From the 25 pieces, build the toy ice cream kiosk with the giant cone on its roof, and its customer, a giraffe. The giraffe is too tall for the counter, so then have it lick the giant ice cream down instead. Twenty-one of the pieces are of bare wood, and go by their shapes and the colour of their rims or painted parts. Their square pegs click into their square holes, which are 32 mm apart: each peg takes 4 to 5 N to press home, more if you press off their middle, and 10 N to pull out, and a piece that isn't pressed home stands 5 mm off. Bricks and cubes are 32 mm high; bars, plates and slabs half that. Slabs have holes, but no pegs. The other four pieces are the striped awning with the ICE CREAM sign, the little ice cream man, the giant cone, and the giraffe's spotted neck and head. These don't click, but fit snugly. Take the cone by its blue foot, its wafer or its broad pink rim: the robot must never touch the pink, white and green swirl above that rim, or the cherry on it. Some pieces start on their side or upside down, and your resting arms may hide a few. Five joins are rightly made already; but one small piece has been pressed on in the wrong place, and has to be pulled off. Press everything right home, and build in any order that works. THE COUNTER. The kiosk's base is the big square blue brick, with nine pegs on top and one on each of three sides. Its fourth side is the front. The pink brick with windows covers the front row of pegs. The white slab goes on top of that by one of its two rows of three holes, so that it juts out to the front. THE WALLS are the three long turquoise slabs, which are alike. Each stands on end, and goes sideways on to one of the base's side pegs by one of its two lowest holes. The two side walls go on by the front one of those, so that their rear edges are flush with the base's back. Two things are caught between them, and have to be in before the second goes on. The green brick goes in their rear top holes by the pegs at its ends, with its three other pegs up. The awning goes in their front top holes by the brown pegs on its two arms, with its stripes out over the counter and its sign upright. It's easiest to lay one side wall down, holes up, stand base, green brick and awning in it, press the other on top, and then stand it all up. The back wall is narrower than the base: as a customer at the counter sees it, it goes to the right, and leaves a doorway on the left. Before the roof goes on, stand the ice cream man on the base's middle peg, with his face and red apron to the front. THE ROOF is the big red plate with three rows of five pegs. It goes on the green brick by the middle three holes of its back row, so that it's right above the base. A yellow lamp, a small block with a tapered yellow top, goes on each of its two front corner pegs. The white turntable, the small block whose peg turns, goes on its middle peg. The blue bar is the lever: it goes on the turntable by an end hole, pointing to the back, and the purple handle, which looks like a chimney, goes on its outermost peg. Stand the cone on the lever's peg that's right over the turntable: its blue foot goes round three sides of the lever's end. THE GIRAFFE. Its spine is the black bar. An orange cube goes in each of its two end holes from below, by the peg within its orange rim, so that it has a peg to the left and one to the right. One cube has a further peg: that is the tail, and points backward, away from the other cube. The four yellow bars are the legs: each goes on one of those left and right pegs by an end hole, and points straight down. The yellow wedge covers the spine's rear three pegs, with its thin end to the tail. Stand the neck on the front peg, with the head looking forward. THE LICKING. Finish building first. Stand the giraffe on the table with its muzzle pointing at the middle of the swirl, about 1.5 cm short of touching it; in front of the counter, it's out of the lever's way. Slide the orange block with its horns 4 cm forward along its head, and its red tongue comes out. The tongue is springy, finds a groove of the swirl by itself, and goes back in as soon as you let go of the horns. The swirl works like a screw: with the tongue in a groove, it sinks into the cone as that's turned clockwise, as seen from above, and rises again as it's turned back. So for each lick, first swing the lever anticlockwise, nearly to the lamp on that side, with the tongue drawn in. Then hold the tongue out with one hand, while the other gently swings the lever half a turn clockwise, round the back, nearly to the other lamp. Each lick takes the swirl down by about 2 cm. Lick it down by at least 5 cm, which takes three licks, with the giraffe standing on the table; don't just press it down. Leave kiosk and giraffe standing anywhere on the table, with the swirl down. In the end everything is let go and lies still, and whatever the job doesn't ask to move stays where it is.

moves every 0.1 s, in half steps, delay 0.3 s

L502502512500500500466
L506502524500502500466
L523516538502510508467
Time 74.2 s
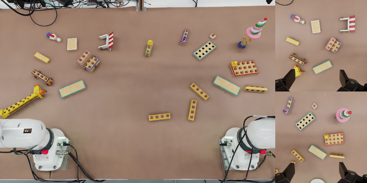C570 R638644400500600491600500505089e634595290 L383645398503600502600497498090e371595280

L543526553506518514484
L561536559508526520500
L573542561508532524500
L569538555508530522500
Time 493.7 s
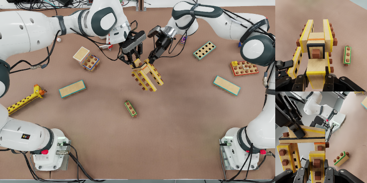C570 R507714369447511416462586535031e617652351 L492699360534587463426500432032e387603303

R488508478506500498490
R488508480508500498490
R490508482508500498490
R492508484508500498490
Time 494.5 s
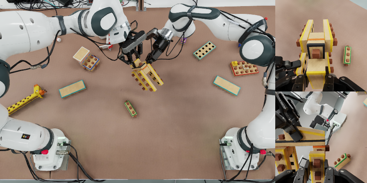C570 R503715366447511416462586535031e616651350 L492699360534587463426500432032e387603303

R500506490506502498490
R500504490506502498490
R500504490506500498490
R500504490506500498490
R500504490506500498490
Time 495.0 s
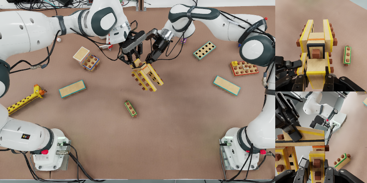C570 R503715365447511416462586535031e616651350 L492699360534587463426500432032e387603303

R496504484508502498490
R490506478512502498490
R492504478510502498490
R496502482510500498490
R500502486508500498490
R500502490506502498490
R500504490506502498490
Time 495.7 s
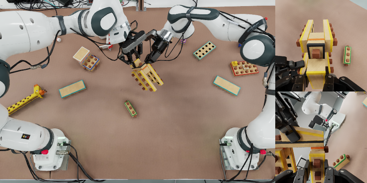C570 R502716364447513416463585537031e616650350 L492699360534587463426500432032e387603303

R500504490506502498490
R500502490
R500502492
R500500492
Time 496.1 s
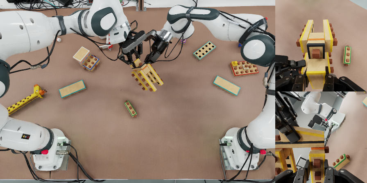C570 R501716363447514416463585537031e615649350 L492699360534587463426500432032e387603303

R500500492
R500500492
R500502490
R500502490
R500500492
R500498494
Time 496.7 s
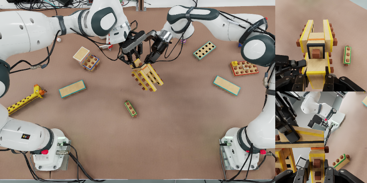C570 R501716363447514417463585538031e615649350 L492699360534587463426500432032e387603303

R500500494
R500500494
R500500494
R500500494
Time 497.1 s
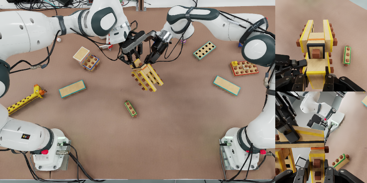C570 R501716363447515417464585539031e615648349 L492699360534587463426500432032e387603303

R500500494
R498500494
R500500494
R500500494 L502498504
R500502494 L500498506
R500502494 L500500506
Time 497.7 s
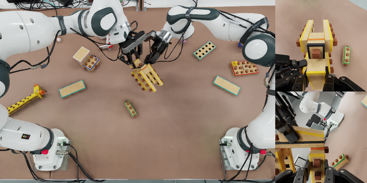C570 R501716362446516417464584540031e615647349 L491699359534587463426500433032e387603303

R500502494 L500500506
R498502494 L502500506
R496502492 L502500508
R494502490 L504500510
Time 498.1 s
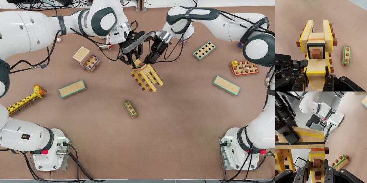C570 R500716362446516417464584540031e615646349 L492699359534587463426500433032e387603303

R492502490 L506500512
R492502488 L508500514
R490502486 L510500516
R490502486 L510500516
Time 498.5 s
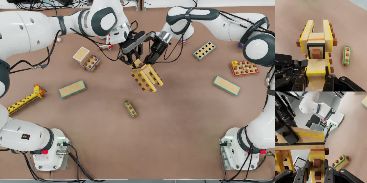C570 R500716361446516417464584540031e615646348 L492699359534587463426500433032e387603303

R490502486 L510500518
R490502488 L510500518
R492502488 L512500518
R492502490 L512498518
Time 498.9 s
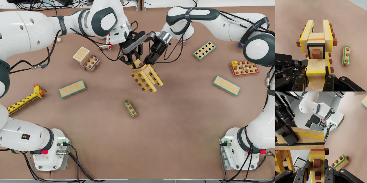C570 R500716361446517418464584540031e615646348 L492699359533587463426499433032e387603303

R494500492 L512498520
R494500492 L512498520
R494500492 L512498520
R492500490 L516498524
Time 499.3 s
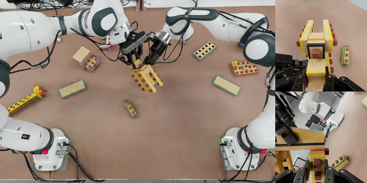C570 R499716360446517417464584540031e615646348 L492699359533587463426499433032e387603303

R488500486 L520498528
R488500486 L520498528
R486500484 L524498530
R484500482 L525498534
R480500478 L529498536
R478498476 L531496539504498494490
R478498476 L531496539504496494490
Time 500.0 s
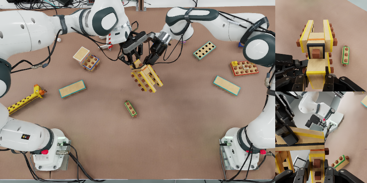C570 R499716360446517418464584540031e615646348 L492700359532587462426498433032e388604304

R478496478 L531494541504496494490
R478496478 L531494541504496492490
R478496478 L531494541504494492490
R478496478 L531494539506494492490
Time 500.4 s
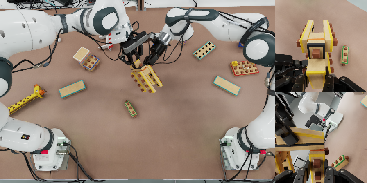C570 R499717360446517418464584541031e615646348 L492700359530587461425496434032e388604305

R480496478 L531494539506494492490
R480496478 L531494539506494492490
R480496478 L531494539506494492490
R474496474 L537496545506494492490
R470496470500498498490 L541496549506494492490
R467496465502500498490 L545496553506494492490
R465494463 L547494553506494492490
R467492465500496496490 L547494553506494490490
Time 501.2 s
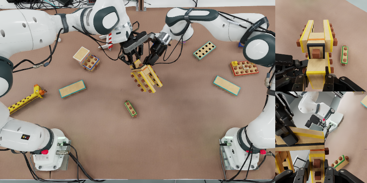C570 R499717360445517418464584541031e615645348 L492700359530587461425496434032e388605306

R469490467500490496490 L547492553506492488490
R469490467496488500490 L547492553506492488490
R468492469494486502490 L547494553508492488490
R470492470490488506490 L547496553508492488490
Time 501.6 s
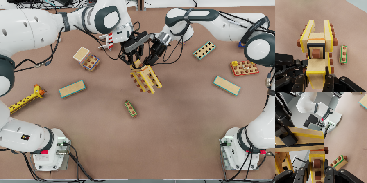C570 R499717360445519419466584543031e615644348 L491700359528587460424494435032e389605306

R472492472488492508490 L547496553508492488490
R472492472488498508490 L547498553508494486490
R470492472488502508490 L547496553508494486490
R470490474492504506490 L547494553510494486490
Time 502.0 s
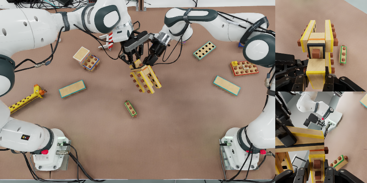C570 R498717359446519418465584542031e614644347 L492700359528587459425493434032e389605307

R472488474496506502490 L547494553510494486490
R472486474498502498490 L547494553510494486490
R474486474502498494490 L549492551510494486490
R474484476500494496490 L549492551510494486490
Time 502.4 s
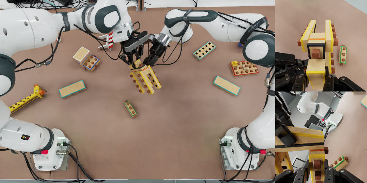C570 R498718359444517419465584542031e615644348 L491700359528587459425493434032e389605307

R474486474498490498490 L547492551510494486490
R474488472496490500490 L547494549508494486490
R474488472494492502490 L547494549508494486490
R474488472494492502490 L547494549508494486490
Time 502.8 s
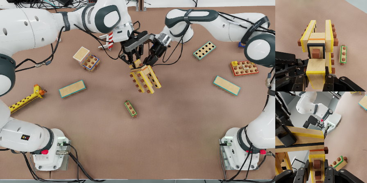C570 R498718359444519419466583543031e615643347 L491700359528587459425493435032e389606307

R474488472494492502490 L547494549508494486490
R474488472494492502490 L547494549508494486490
R474488472494492502490 L547494549508494486490
R474488472494492502490 L547494549508494486490
R474488472494492502490 L547494549508494486490
R474488472494492502490 L547494549508494486490
R474488472494492502490 L547494549508494486490
R469488467496494500490 L551496555508494486490
R465486463496494498490 L557496557508494486490
R459486459498496496490 L561496561508494486490
R459486459 L561496561508494486490
R459486459500492494490 L561496561508492486490
R461484459500486494490 L561496561508490484490
R461484461496482498490 L561496561510490484490
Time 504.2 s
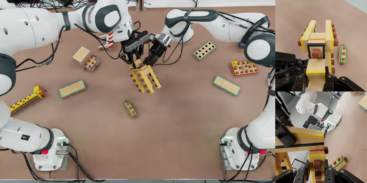C570 R498718359444519420466583544031e615643347 L492700359527587459424493435032e389606308

R461484461492480502490 L561496561510490484490
R459484461486484508490 L561494561510490484490
R457486461482490512490 L559496563510490484490
R457486461482498512490 L559498563510490484490
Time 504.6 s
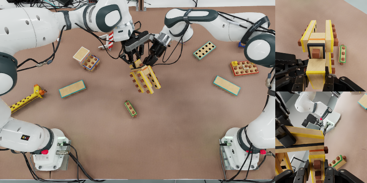C570 R498718359446521419466583544031e614643347 L492700359526587458424492436032e389606308

R459486461484506510490 L559496565512492482490
R459482463488508506490 L559494565512492482490
R461478463494510500490 L561492563512492482490
R465478465500504494490 L561490563512492482490
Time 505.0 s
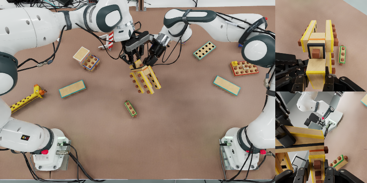C570 R498718358446517418464583542031e614645348 L492701359526587458425491435032e390607309

R465476465506498490490 L563488561512492482490
R465476465502490494490 L563488561512492482490
R465478465498486498490 L563490559512492482490
R463482463494486500490 L561494559512492482490
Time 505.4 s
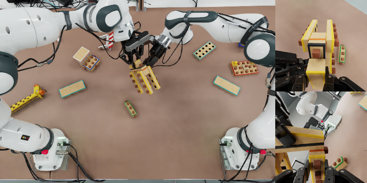C570 R497718358442518420466584543032e615644347 L491701360526587458425491435032e390607309

R461482461490490504490 L559496559512492482490
R459482463490490504490 L559496559510492482490
R459482463490490504490 L559496559510492482490
R459482463490490504490 L559496559510492482490
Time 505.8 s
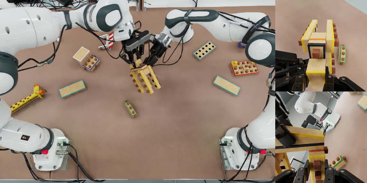C570 R498718359444520420466583545032e615642347 L492700360526587458424491435032e390607309

R459482463490490504490 L559496559510492482490
R459482463490490504490 L559496559512492482490
R459482463490490504490 L559494559512492482490
R459482463490490504490 L559494559512492482490
R459482463490490504490 L557494559512492482490
R470486472494492502490 L543496547508494486490
R478490478496494502490 L533496535508494488490
R482492482496496502490 L528496528506496490490
R488496486498496500490 L520496520504496492490
R494498488 L514496514504496494490
R498498492500498500490 L508498510504498496490
R500500494 L504498506
R502500494 L502498504
R504502496502498498490 L498498502502498498490
R508502498 L494496498
R512504502504500498490 L490496494500500500490
R512504502 L488496492
R512504502 L488496492
R512504502 L488496494
R512504502 L488496494
R510504502 L488496494
R510504502 L488496494
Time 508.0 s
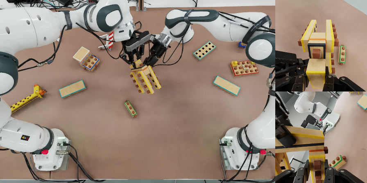C570 R498718358443521420467583545032e615641346 L492700359526587458424491435032e390607309

R510504502 L488496494
R510504502 L488498494
R510504502 L488498496
R508504500 L492498496
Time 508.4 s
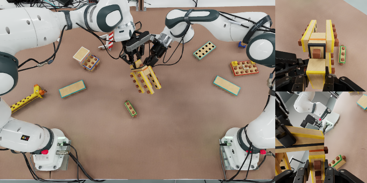C570 R498718358443522420467583546032e615641346 L492700359526587458424491436032e390607309

R504504496504500498490 L496500496
R504504496504500498519 L496500496
R504504498504500498519 L496500498
R504504498502500498519 L496498500
R502504500502500500513 L496498500
L498500496
R498498506 L500500494
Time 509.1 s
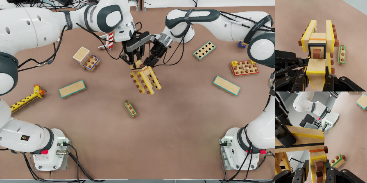C570 R499718357443523421468582547050e616640346 L492700359526587458424491436032e390607309

R498496508 L500502492
R496494508 L500502492
R496494508 L500502492
R496494506 L500502492
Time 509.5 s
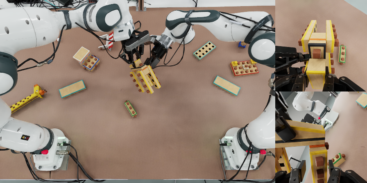C570 R500719357443524421468582548050e616639345 L492700360526587458424491435032e389606308

R496496506 L500502492
R498496510 L500502492
R500496512 L502500492
R506494518 L502500494
R510492524
R512490528
R512488526
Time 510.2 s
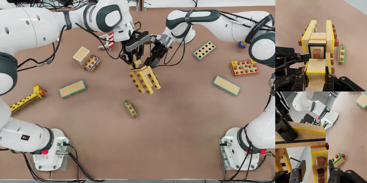C570 R500719358443524421468582548050e616639345 L492700359525587458424491436032e389606308

R512488524
R512488522
R512490520
R512490520
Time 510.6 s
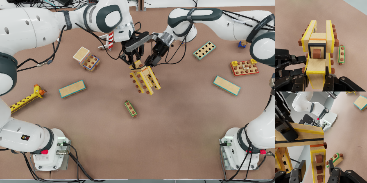C570 R502718361442525422468581549050e617639346 L491700358525587458424491436032e389606308

R508492516
R506494512496496498500
R502496510496496498500
R500496508494496498500
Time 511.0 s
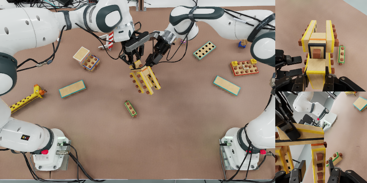C570 R503717363442525422468581550050e618639346 L491700358525587458424491436032e389606308

R500496506494498498500
R498498506494498498500
R498498506494498498500
R498498506494498498500
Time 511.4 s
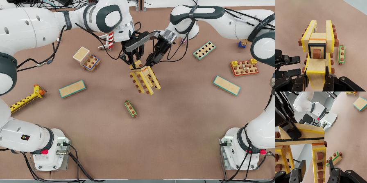C570 R504717363443525422468581550050e618639346 L492700359525587458424491435032e389606308

R498498506494498498500
R498498506494498498500
R496498506
R494500506
R494504504
R494504502
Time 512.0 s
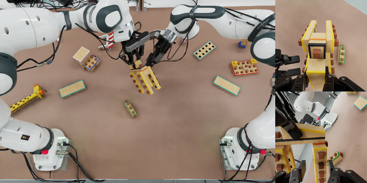C570 R504716364443524421468581548050e618639346 L492700359526587458424491435032e389606308

R494504500
R496502500
hold
hold
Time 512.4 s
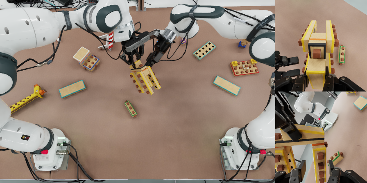C570 R504717364443523421468582547050e618640347 L492700359526587458424491435032e389606308

hold
R504494504
R508488510
R510488514496506506500
R512492516490512512500
R514498516482520522500
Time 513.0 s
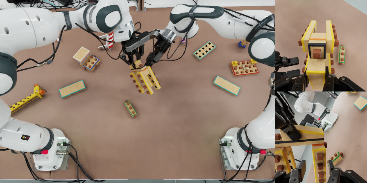C570 R504716365443523421468582547050e618641347 L492700359526587458424491435032e389606308

R516502518476528530500
R518506518471532536460
R516508518471534538460
R508502512480526530460
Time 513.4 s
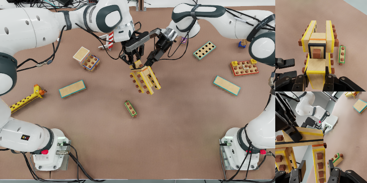C570 R505716368438516423467583544050e621643348 L492700359526587458424491435032e389606308

R500494506484524526468
R492488502488522524484
R484484496492520518491
R482486490496516514500
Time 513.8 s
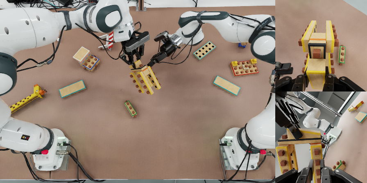C570 R508720370429498430461584538009e626648351 L492700359526587458424491435032e389606308

R480488488498514510500
R484488492500512508500
R486488492500510506500
R486490494500510506500
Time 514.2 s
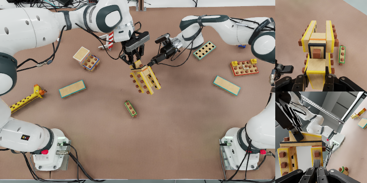C570 R507719369426491433457583536001e628651352 L492700358526587458424491435032e389606308

R488490496500510504500
R490492496500510504500
R492492498500510504500
R492494498500510504500
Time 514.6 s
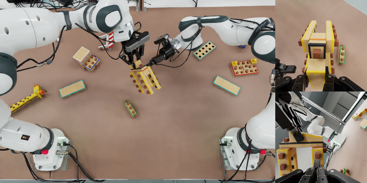C570 R505718368426490433457583536001e628651352 L492700358526587458424491435032e389606308

R492494500502510504500
R492494500502510504500
R492494500502510504500
R492492498500510504500
R484488494500514506500
R480486490500514508500
R482486486502512508500
R484488486502510504500
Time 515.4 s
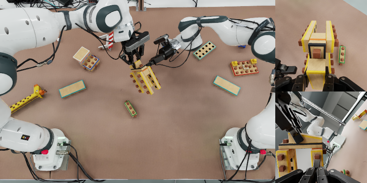C570 R504718368425490435457583536001e627651352 L492700358526587458424491435032e389606308

R488490488502508502500
R492490490502506502500
R494490490502506502500
R494492492502506502500
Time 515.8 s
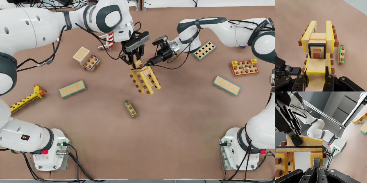C570 R501717366424488437456582537001e627651352 L492700358526587458424491435032e389606308

R494492492502506502500 L502500502
R492492490502506500500 L504500502
R488492488502506500500 L508500508
R484492484502506500500 L514500512
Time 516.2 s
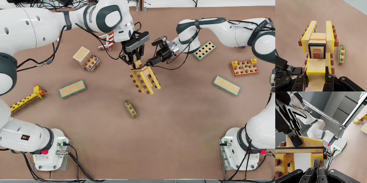C570 R500717366424487437456582537001e627650352 L492700358526587458424491435032e389606308

R484492486502506500500 L514500512
R482490482502506502500 L518502516
R478490480 L522502520
R478490480 L524502520
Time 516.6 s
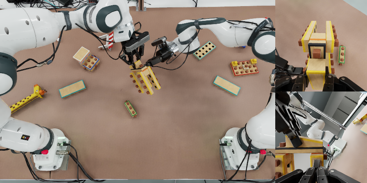C570 R499717365423487437456582537001e627650352 L492700358526587458424491435032e389606308

R476490478 L528502524
R476490478 L534504529
R476490478 L534504531
R476490480 L534504531
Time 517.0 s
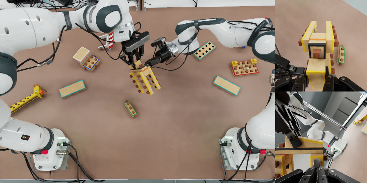C570 R498717364423487437456582537001e627650352 L491700358525587457425490435032e389606308

R478490480 L536504531
R478490480 L535504533
R478490480 L535504533
R478490480 L535504533
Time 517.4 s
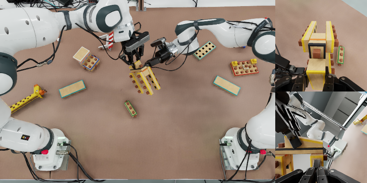C570 R498717364423487438456582537001e627650352 L491700358525587457425489435032e389606308

R478492482 L535506533
R478492482 L535506533
R478492482 L535506533
R486492486 L528504524
R492494490 L520502518
R500494496500502502500 L512502512
R506496500 L504500504
R510498504 L504500504
R514498506 L502500504
R522498512 L502500504
R526498516
R524496514
R524496514
R522498512
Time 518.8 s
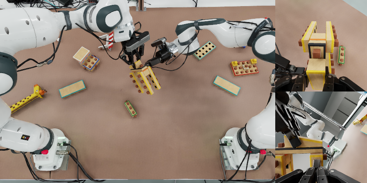C570 R499717365423487438456582537001e627650352 L492700358526587458425490435032e389606308

R524498512
R524500512
R526500512
R522500508
